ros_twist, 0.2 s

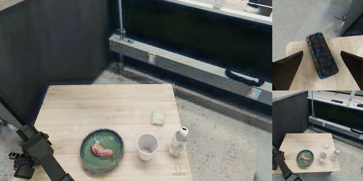R 399 474 52, 8 62 -78, 99 -13 0, 86. Camera 99 37 841, 65 -6 -76, -7 -100 3

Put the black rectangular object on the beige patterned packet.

twist: {linear: {x: 0.010, y: 0.010, z: -0.051}, angular: {x: 0.00, y: 0.00, z: 0.00}}
gripper: {position: 0.086}
